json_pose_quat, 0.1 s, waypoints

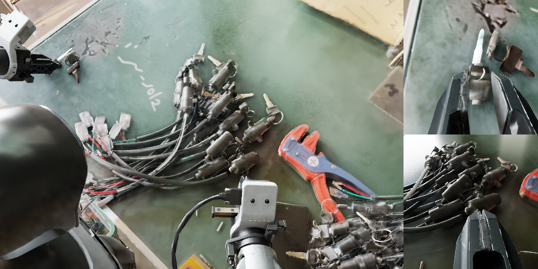R 281 -70 68, 65 67 -36, 69 -72 -9, 0. L 218 379 18, 72 -9 -69, 7 -98 20, 20. Camera 49 -199 758, 32 31 -90, 70 -72 0
{"right": {"position": [0.281, -0.070, 0.068], "rotation": [0.245, -0.774, -0.287, -0.509], "gripper": 0.000}, "left": {"position": [0.218, 0.379, 0.018], "rotation": [0.077, 0.916, 0.071, 0.388], "gripper": 0.020}}

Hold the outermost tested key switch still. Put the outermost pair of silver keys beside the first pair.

{"right": {"position": [0.282, -0.070, 0.068], "rotation": [0.243, -0.774, -0.294, -0.506]}, "left": {"position": [0.211, 0.386, 0.015], "rotation": [0.065, 0.919, 0.081, 0.382], "gripper": 0.000}}
